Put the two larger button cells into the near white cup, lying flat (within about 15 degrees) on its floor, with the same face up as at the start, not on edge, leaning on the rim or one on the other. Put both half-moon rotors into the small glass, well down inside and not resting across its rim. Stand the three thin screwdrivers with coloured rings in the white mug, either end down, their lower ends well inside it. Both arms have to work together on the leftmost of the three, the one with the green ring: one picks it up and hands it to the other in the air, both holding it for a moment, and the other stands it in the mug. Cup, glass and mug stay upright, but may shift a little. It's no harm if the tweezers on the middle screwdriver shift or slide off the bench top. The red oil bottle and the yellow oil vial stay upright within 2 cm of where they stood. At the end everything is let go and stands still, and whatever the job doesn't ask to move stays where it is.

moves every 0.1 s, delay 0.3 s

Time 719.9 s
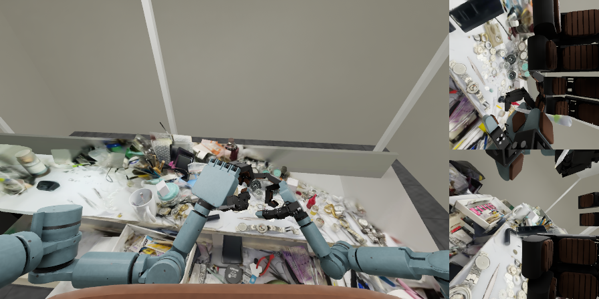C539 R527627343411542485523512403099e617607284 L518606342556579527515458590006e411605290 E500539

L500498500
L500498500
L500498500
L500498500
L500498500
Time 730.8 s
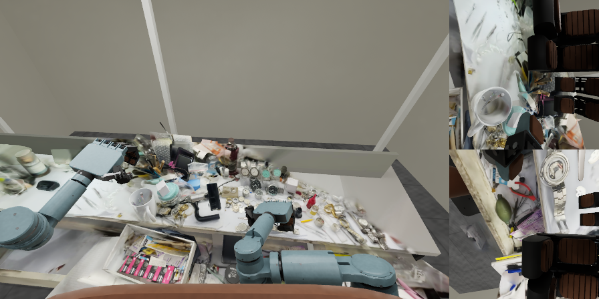C539 R542662335510588453420479444100e572605282 L419611365497597525489475596034e347569280 E500539

R499502503
R499502503
R500502503501500499500
R500502503
R500502503
R499501503
R499501502
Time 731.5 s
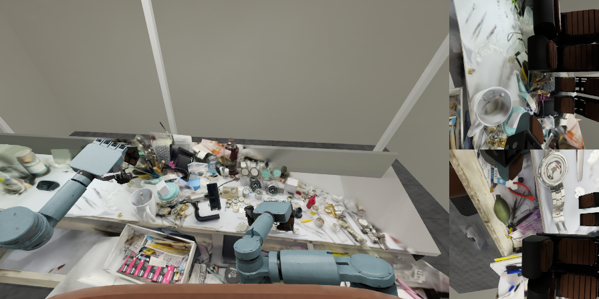C539 R542663337510588454420480444100e572605282 L419611365497597525489475596035e347569280 E500539

hold
R500501501
R500502501
R500503501
R500503500
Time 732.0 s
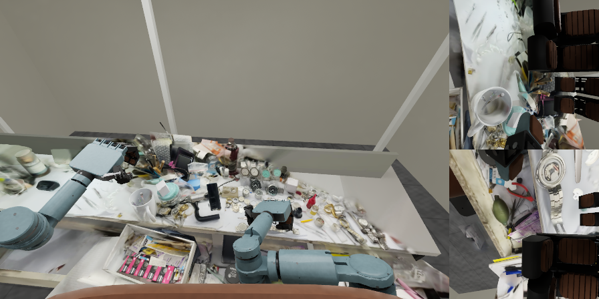C539 R542663338510588454420480444100e571605282 L419611365497597525489475596035e347569280 E500539

R500502500
R500502501
R499502501e499496503
R500503500e499496503
R500501502
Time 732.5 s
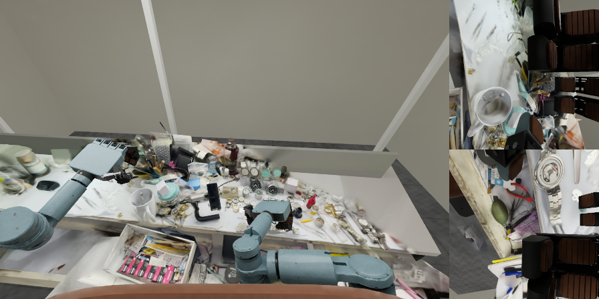C539 R542664338510588454420480444100e571605282 L419611365497597525489475596035e347569280 E500539

R500500501
hold
hold
hold
hold
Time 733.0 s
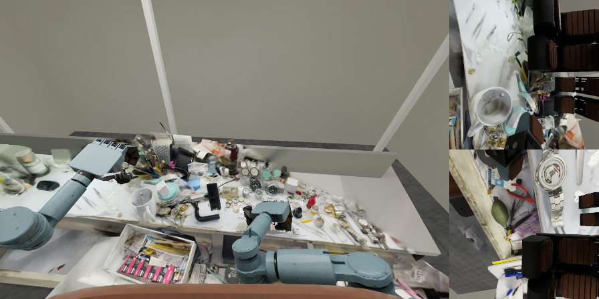C539 R542665338510588454420480444100e570604282 L419611365497597525489475596035e347569280 E500539

R500501500
R500502500
R500502500
R500503499
R500503499
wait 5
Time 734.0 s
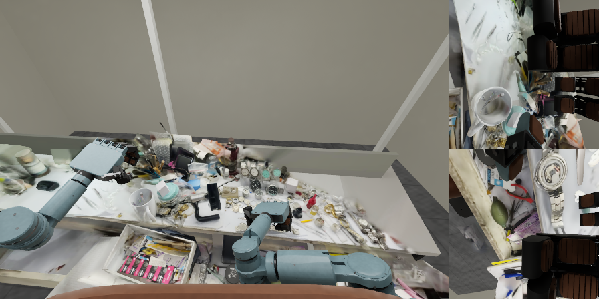C539 R542666338510588454420480444100e570604282 L419611365497597525489475596035e347569280 E500539

hold
R500502500
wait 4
R501500496
R503500492
R501500492
R502501493
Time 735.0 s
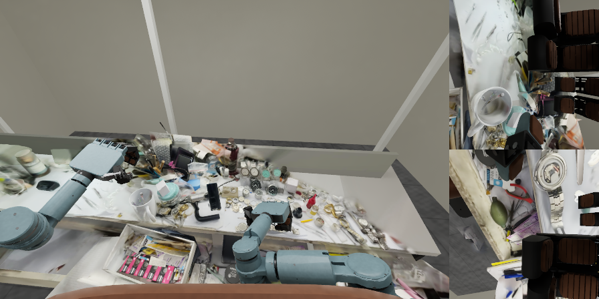C539 R542666337510588454420480444101e571605282 L419611365497597525489475596035e347569280 E500539

R502501493
R502501493
R501500495
R500500498
hold
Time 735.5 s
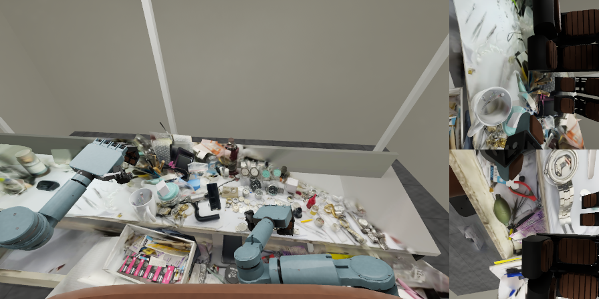C539 R543666334510588454420480444102e572606281 L419611365497597525489475596035e347569280 E500539

R500497501
R500493501
R501497500502499503500
R502502500505497506500
R503503500505496506500
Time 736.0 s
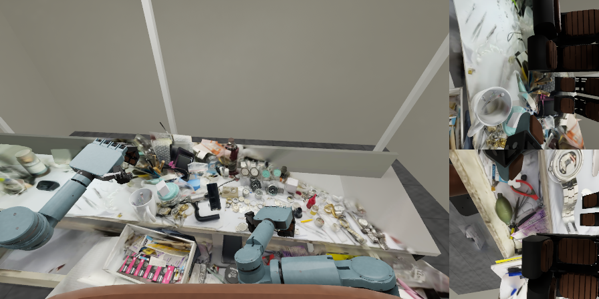C539 R543665333510588454420480444102e574607281 L419611365497597525489475596035e347569280 E500539

R503503499503498504500
R502502500503498504500
R501502500504497506500
R503503500504497506500
R503503500504497504500
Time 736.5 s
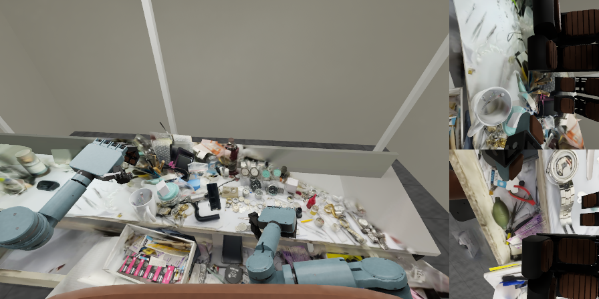C539 R543666333502593462425476438102e583610282 L419611365497597525489475596035e347569280 E500539

R502502500504497504500
R502502500504497505500
R503503500504498505500
R503503500504498505500
R503502500504497505500
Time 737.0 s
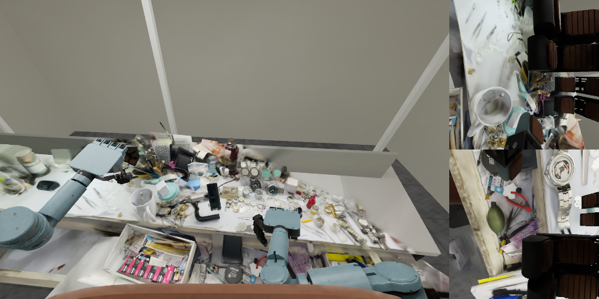C539 R544667334495595470431475432102e591613280 L419611365497597525489475596035e347569280 E500539

R503502500504497505500
R502503500504497505500
R502503500504497505500
R502501500502498503500
hold
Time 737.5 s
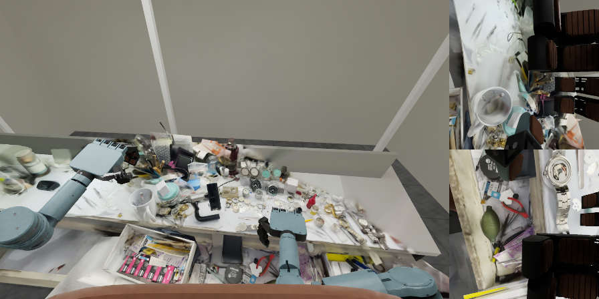C539 R545668334487596476437474427102e598614279 L419611365497597525489475596035e347569280 E500539

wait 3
R500500499
R499501498
R498501498
R499500498
R499500498
R498501498
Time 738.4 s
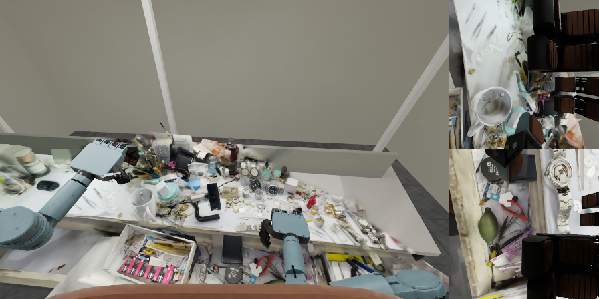C539 R545668333485596478439473426102e601615278 L419611365497597525489475596035e347569280 E500539

R499502499
R500502500
R501502500
R501503500
R500502500
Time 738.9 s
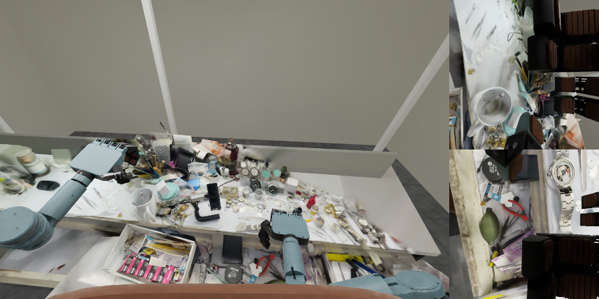C539 R545668333485596478439473426102e600615278 L419611365497597525489475596035e347569280 E500539

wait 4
R500501500
R500502500
hold
hold
hold
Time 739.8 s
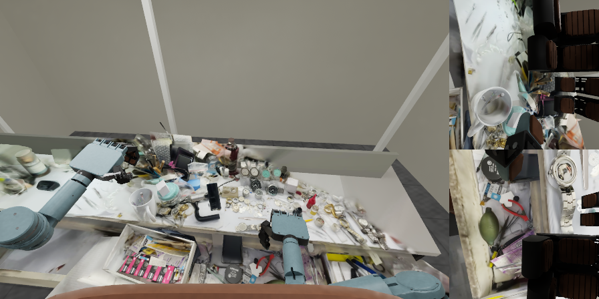C539 R545669333485596478439473426102e600615278 L419611365497597525489475596035e347569280 E500539

hold
hold
R500502500
hold
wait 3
R506500499
